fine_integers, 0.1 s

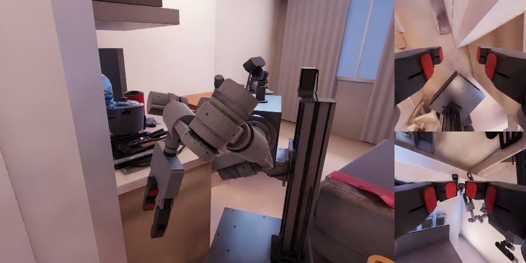R 461 -345 244, 4 90 -44, -100 4 -1, 3. L 393 439 151, 28 2 -96, 63 -76 17, 106. Base. Head -13 40. Camera 10 1059 753, 30 -89 -34, -95 -32 0
46149,-34507,24431,-15034,15611,9262,250,39294,43917,15050,28464,10511,4139,10600,0,0,0,-2201,6992

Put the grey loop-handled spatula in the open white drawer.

45663,-34659,24845,-15100,15807,9240,0,39289,43923,15064,28477,10520,4130,10600,2,0,-9,-2190,6984
